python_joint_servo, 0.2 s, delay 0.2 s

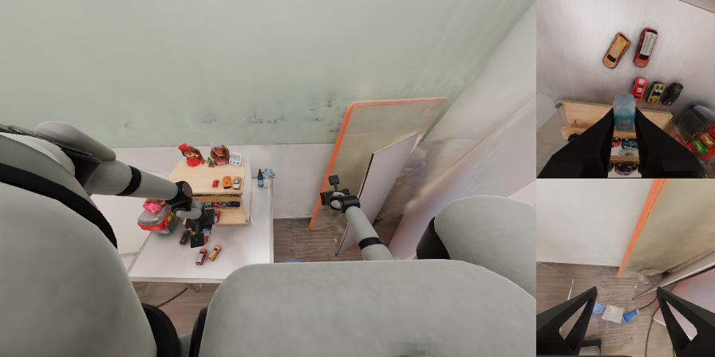R joints 7 15 1 -97 0 41 0, 580 -292 64, 72 -15 -68, 0 -98 22, 89. L joints -72 44 -114 -72 -50 -26 -15, 385 317 98, 4 2 -100, -18 98 2, 27. Torso joints 650. Base. Camera 67 61 693, 72 -1 -69, -2 -100 0
right.servo_j([0.117, 0.260, 0.017, -1.700, 0.005, 0.710, 0.008])
right.gripper.move(0.089)
left.servo_j([-1.254, 0.772, -1.989, -1.248, -0.879, -0.460, -0.266])
left.gripper.move(0.027)
torso.move(0.650)
base.move(0.000, 0.000, 0.000)

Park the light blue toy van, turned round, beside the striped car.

left.servo_j([-1.070, 0.603, -1.953, -0.995, -1.092, -0.479, -0.102])
left.gripper.move(0.022)
base.move(0.000, 0.000, -0.001)
